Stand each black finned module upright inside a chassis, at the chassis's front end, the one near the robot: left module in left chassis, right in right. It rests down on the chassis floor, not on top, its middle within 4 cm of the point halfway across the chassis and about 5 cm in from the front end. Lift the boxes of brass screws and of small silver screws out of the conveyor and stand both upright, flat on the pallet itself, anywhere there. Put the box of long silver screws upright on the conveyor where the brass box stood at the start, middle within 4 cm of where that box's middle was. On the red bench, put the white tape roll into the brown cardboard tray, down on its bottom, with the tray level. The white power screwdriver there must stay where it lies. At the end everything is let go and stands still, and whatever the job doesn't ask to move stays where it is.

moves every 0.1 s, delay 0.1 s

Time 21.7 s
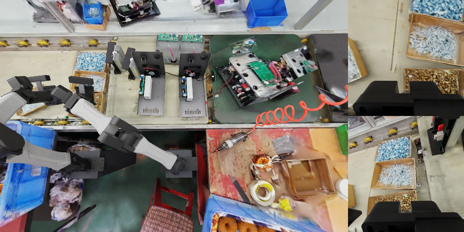C577 R386684323483572567597526497000 L342694320502590544599493508000

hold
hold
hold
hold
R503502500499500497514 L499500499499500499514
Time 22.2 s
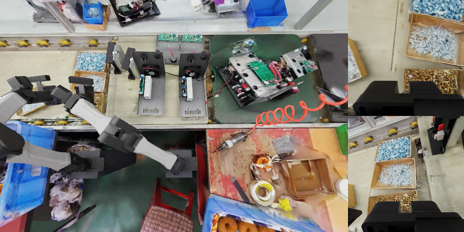C577 R386684323482572567597526497000 L342694320502590544599493508000

R506503499497500495507 L499500498499500498508
R507503499496500493516 L498499498498500497519
R506506501496500492507 L497499499498500497508
R507516501495499491509 L495499499498499497509
R509525500494499490500 L495502497498499497500
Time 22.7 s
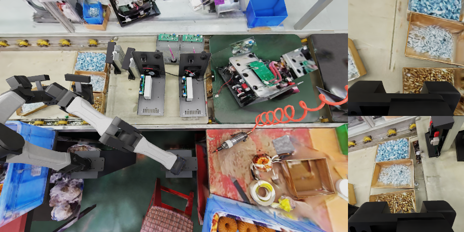C577 R388678322486575565598521497019 L342693319505590543599491508022

R510528500494499489505 L496502497498499496506
R510526501494499489505 L496502497498500496506
R507521503496499492500 L496502498
R504519504498499495500 L497502499
R504519504498499495500 L497503499
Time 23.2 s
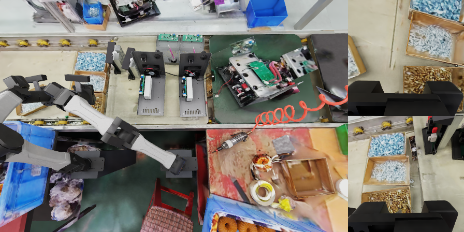C577 R390681321492579561599513496023 L342693318508591541599487509026

R505520503498499495500 L497503499
R505520504498499495500 L497503499
R506521503498499495500 L497503499
R504519502498499496500 L497503499
R504513502499500497500 L498502499
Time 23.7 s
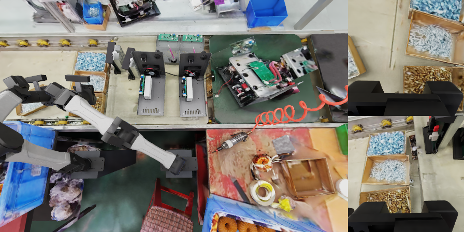C577 R390683321493580560599511497023 L341693318509591541599486509026

R503508502
R503504502
R503503502
R503502501
R502499501
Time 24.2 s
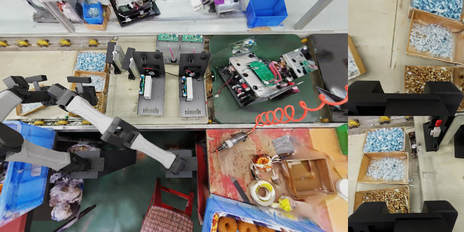C577 R391686321495580559600509497023 L341693318509591541599486509026

R500497501
R500497501
R500497501
R500497501
R500497500
R500497501
R500497500
R500506501 L501508500
R501516502 L502516500500499500500
R502525500 L503523500
R502521500 L506527495
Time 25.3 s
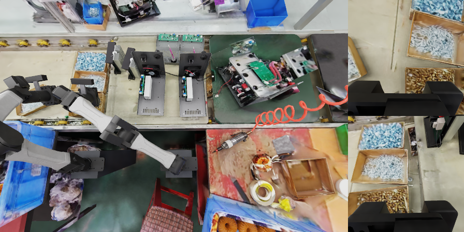C577 R391693321495581559600508497023 L340695320508590542599487508026

R499508501 L509525491496499498500
R498503501 L509522491496499498500
R496500502502500503500 L507518494
R496502502502500503500 L507517494
R498503500 L508516492
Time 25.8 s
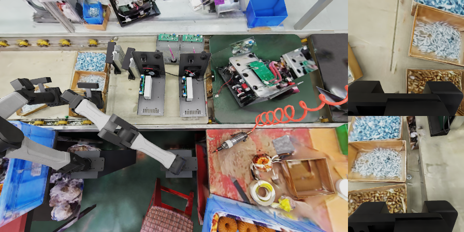C577 R391703321495581559600508497023 L340701320508590542599487509026

R498500500 L508515492
R498496500 L507512493
R498498500 L507512493
R498500500 L508513493
R497501500 L508514493
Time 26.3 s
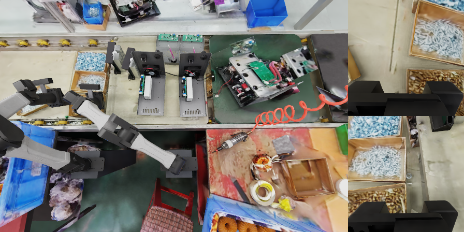C577 R391706321495580559600509497023 L340703320508590542599487509026

R497503500 L508515493
R498503499 L508513493
R499503499 L508510493
R500503498 L508509493
R499502498 L508508494
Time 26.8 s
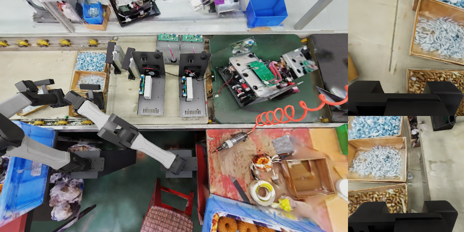C577 R390706322494580560599510497023 L340705319508591542599486509026

R499501499 L508508494
R499501499 L508508494
R499501499 L506506494
R499501499 L502503497
hold
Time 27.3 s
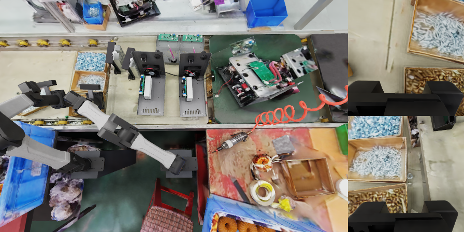C577 R390706322494580560599510497023 L342707318509591540598486510026

hold
hold
hold
R500503499 L501501500
R500504500
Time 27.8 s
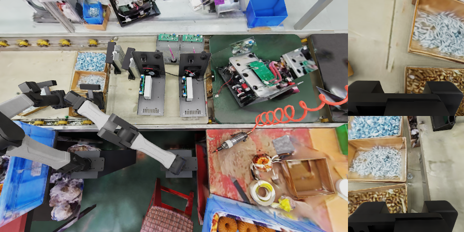C577 R390706322494580560599510497023 L342707318508591540599486510026

R500506500
R500507499 L500501500
R500507499500500499477 L500501500500500500473
R501507499499500499477 L500501500500500500473
R501507500499500499492 L500501500500500500487
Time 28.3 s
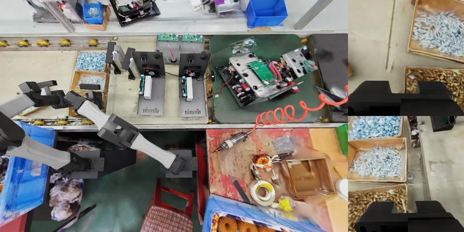C577 R390706322494579560599510497005 L342707318509591540599486510008

R500507499
R499507499
R500507499
R500507499
R500506499
R500506499
R500506499
R500506499
R499506498
R500506498
R500506499
R500506499
R500506499
R500506499
R500506499
R500506499
R499504498 L500500499
R499501498 L500499499
R499496499 L499495499
R499492499 L499492499
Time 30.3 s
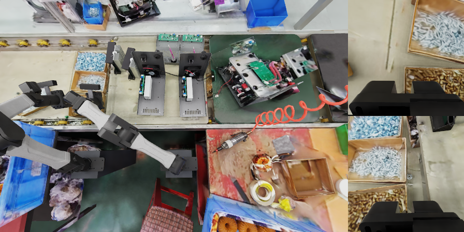C577 R391706322495580560600509497002 L342707318508591540599486510003

R498487499 L499489499
R498482499 L498486499
R498480499 L498485499
R498478500 L498484501
R498478500 L498484502
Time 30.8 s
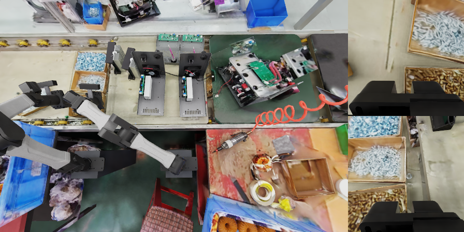C577 R391706322496581559600508496002 L342707318509591540599487510003

R497478501 L498484502
R497478501 L497484502
R497478501502500502498 L497484502
R497478501502500502498 L498484503
R497478502503500503498 L497484505
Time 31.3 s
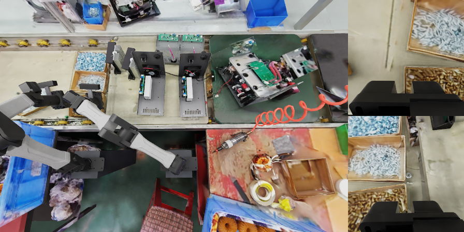C577 R391706321497582558600507496002 L343707317509592538599486510003

R496479503503500503498 L496485507504499502497
R496480503503500503498 L496485508505499502497
R496480504503500503498 L496486509505500501497
R496480504503500503498 L497487508505500501497
R497481504503501503498 L497488509505500501497
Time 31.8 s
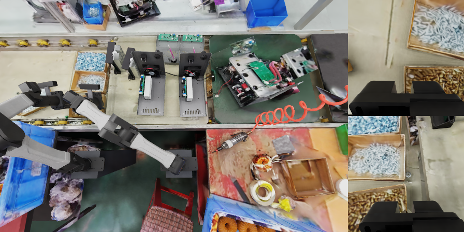C577 R391706321497582557600507496002 L343706315509593536599487510003

R497481504503501503498 L498490509504500500497
R497483504503501503498 L498492508504500500497
R498487503502500502498 L498496507
R498491502 L499498504
R498495501 L500500503
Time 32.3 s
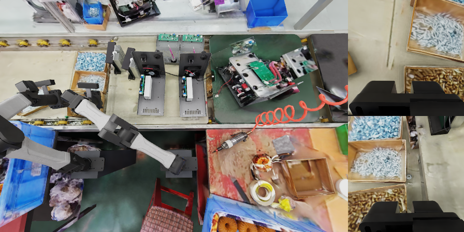C577 R391702322496581559600508496002 L342703317509592539599487510003

R498496501 L500501502
R498496501 L500501502
R498496501 L500501501
R499497501
R499497501
R499497500
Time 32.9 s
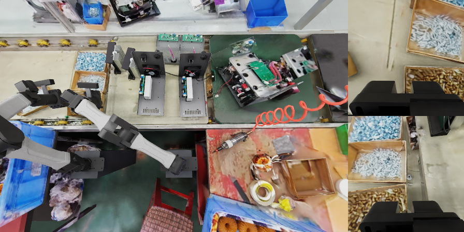C577 R391702322495580559600508496002 L342703318509591540599486510003

R499498500
R499498500
R499498500
R499498500
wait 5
R499498500 L500501499
R499497500 L500499499
R499494500 L500496500
R499491500 L500493500
R499489500 L499489500
R498487500 L499486500
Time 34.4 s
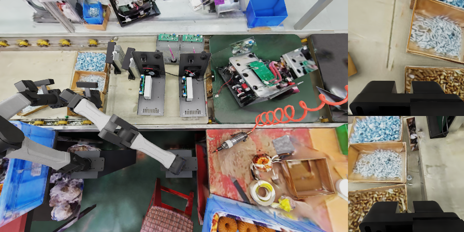C577 R391700322496581559600508496002 L343702318509591540598486510003

R498488500 L499485500
R498490501 L498486500
R498494501 L498490500
R498496500 L499493499
R499498500 L499494499
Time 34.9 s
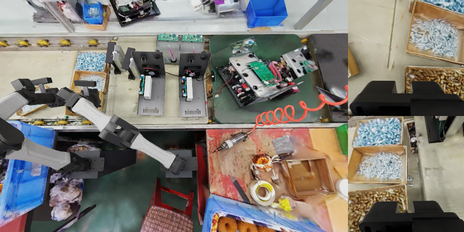C577 R391697322496580559600508496002 L342700318509591540598486510002

R498498499 L499495499
R498499500 L499495499
R498499500 L499495499
L499496499
hold
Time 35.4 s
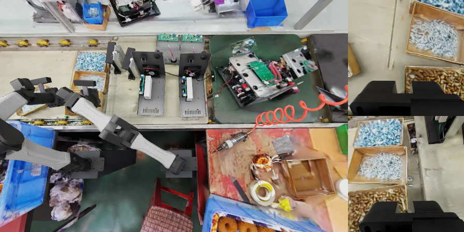C577 R390696322495580560600508496002 L342698318509591540599486510002

R500502499
R500502499
R500502499
R500502499
R500502499
R500500499 L501499500
R501499499 L501498500
R502495499 L502493500
R502490499 L503489501
R504483499501501500498 L504483502
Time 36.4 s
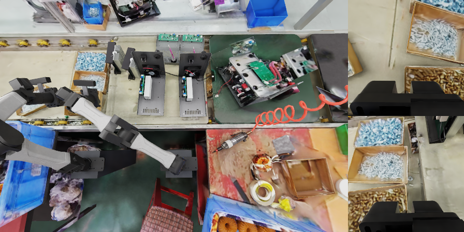C577 R390696321495581559600508497002 L342697317508592539599487510002

R504477501 L505479504
R505472501502502500498 L505475505502501500498
R507470502502503500498 L507473505
R509471501502503500498 L509473506
R511472501502503501498 L511474506502501501498
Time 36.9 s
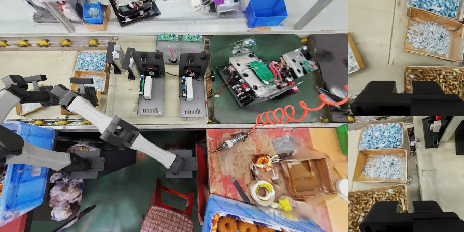C577 R392688320495581558600508497002 L344689316509592538599486510002

R516476499502503501498 L517479504
R521480497502503500498 L522483502502501500498
R529490493501503499498 L530491498
R535498491500503498498 L536499494
R541507488499503497497 L542508488497500498498
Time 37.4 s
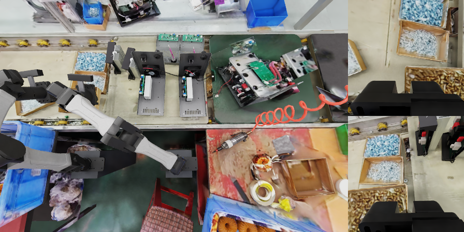C577 R398677319494579560599511495003 L350678317508590542599489506002

R543512486498502497498 L545514485496499497498
R543513486499502497498 L544515485496499497498
R543513486499501497498 L544515484496498498498
R542512486499501497497 L543514484497498498498
R542512486498500497498 L543514484497498498498
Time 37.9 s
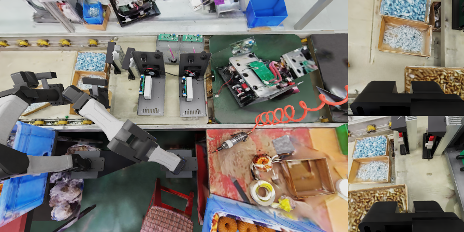C577 R415676314496579561599511492003 L366678313510590542599488503002

R541513486498500497498 L542514484496497498498
R541514485498500498497 L542515484496497499498
R539516486498500498497 L540516485496497499498
R537517486498500497498 L537517484496497499498
R524517489497500497498 L524517487496496499498
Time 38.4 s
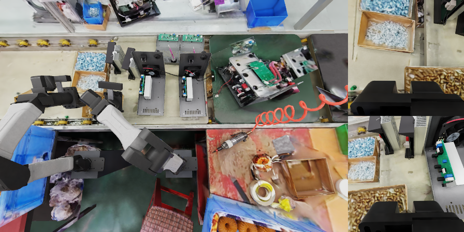C577 R432676310497579562599511490003 L383678309511590542599488501002

R521519490497500498497 L520519488496496499498
R520522491497500498497 L518520489496497500498
R517521491497499498498 L516519490496498500498
R514522491497499497498 L514521490496497500498
R511524493497499498498 L511521492497497500498
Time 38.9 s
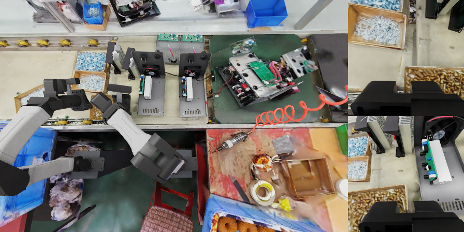C577 R440677307498579562599511489003 L391680307511590542599487501002

R512524493497499498497 L510522491496497500498
R510524493496499497497 L508522491496498500498
R508524493496499497497 L506522492496498500498
R506525494497499498497 L506522493496498500498
R506525493497499498497 L505522493496498501498
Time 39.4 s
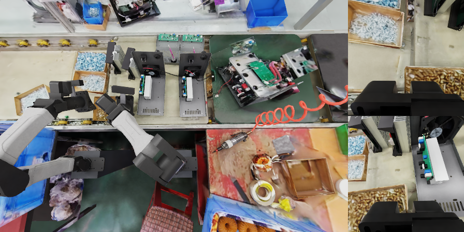C577 R442680307497578562599512490003 L394683307511590542599487502002

R507525493496500497497 L506522492496498500498
R507524493496500497497 L506523491495498500498
R506522493496500497497 L505521492495498500498
R505521494496500497497 L504519493496498500498
R505520494496500497497 L504519493496498499498
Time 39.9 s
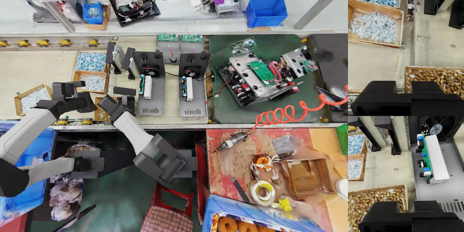C577 R443682307497578563599512490003 L394684306510590543599488502002

R505520494496500497497 L503519493495499499498
R504520494496499497498 L503518493495499500498
R504520494496500497498 L503518493495499500498
R504518494496500497498 L503516493495499500498
R503515496497500498498 L501513494496499500498
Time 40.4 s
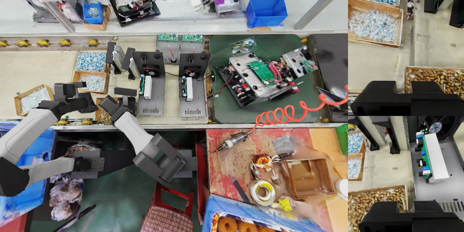C577 R444683306498578562599511489003 L395686306511590542599487502002

R501512497497500498497 L499508496
R501510498 L499506496
R501510498 L499506496
R501508499 L499506496
R500505499 L498507496
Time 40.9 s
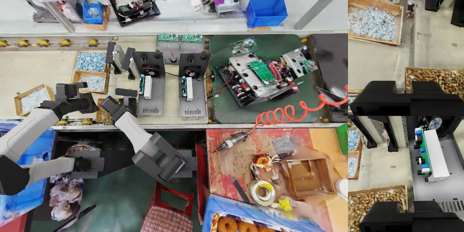C577 R445686306499579561599509489002 L396687306511590542599486503002

R499503499 L498507496
L498507496
L498507496
L498507496
L498507496
L498507496
R497501499500500500520 L498507496497500501521
R495501500500500500520 L498507496497500501521
R496501500500500500517 L497507495497500501518
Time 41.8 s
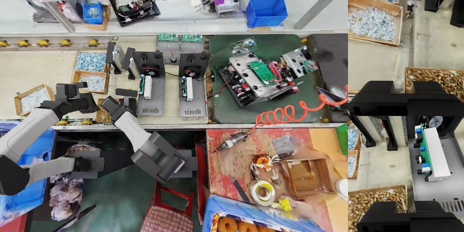C577 R444686305499580560599510489015 L396687306511590541599486504015

L497504495
R504499501 L497502497
R504499501 L497500498
R504499501 L497500498
R504499501 L497500498
R504499501 L497500498
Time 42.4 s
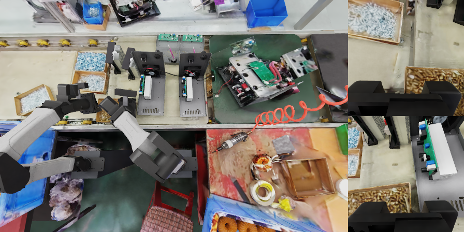C577 R442687305497580559599511489022 L396688305511591540599486504024

R504499501 L498500498
R504499501
R503499501
R503500501
R502500500
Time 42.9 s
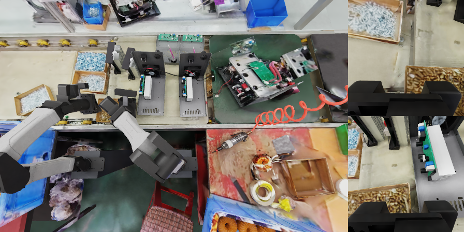C577 R443687305498580560599511489022 L396689305511591539599486503024

hold
hold
R502492499499502500500
R503484499499505500500
R506470500500510501500
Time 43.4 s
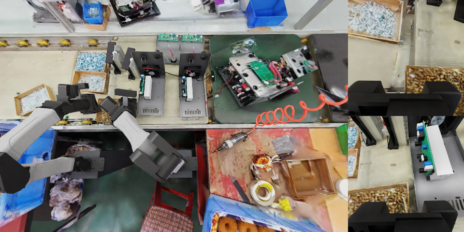C577 R444686305501581559599508488022 L396689305511591539599486503024

R508458502502515503500
R506463503503514505500
R513465502505515507500
R524470498504516506500
R527475496502515505500
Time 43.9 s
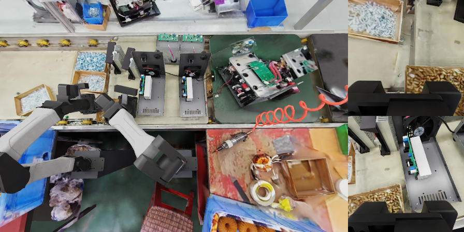C577 R449676303510582557597504476022 L396689305511591539599486503024

R532479497503515505500
R539485494502515503500
R546489490500515502500
R537495491500512501500
R536497491500512501500
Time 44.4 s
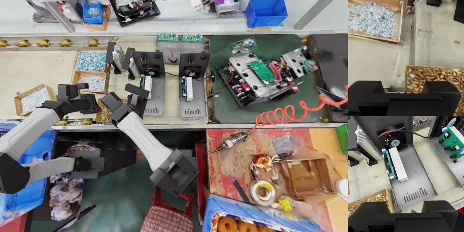C577 R461668300517581556592507462022 L396688305511591539599486503024

R539498487499512501500
R547497484499514501500
R535496489500511501500
R534497488500511501500
R538500485500511500500
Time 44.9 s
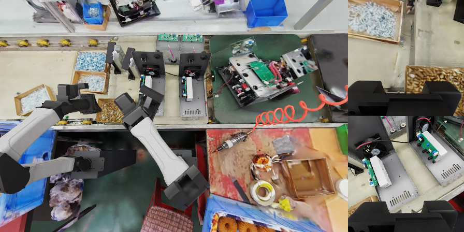C577 R474665297523581554587508451022 L396688305511591539599486503024

R546500481499513499500
R534500486500510500500
R533500486500509500505
R537502482499509499505
R544502478499511498500
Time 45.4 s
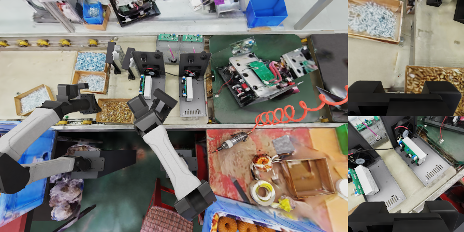C577 R488663292530580552580508441026 L396688305511591539599486503024

R532502483500507499500
R532503483500506498500
R536504479499507497500
R543504475498508497500
R531504481498505497500
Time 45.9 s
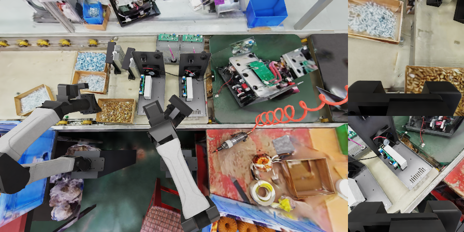C577 R502661286537579550573509432028 L396688305511591539599486503024

R530506480498504497500 L499497501
R533508477497505497500 L499494501501501501500
R539507473498506497500 L499490502
R526506479498503498500 L499490504
R524507478497501498500 L499487506503501500500
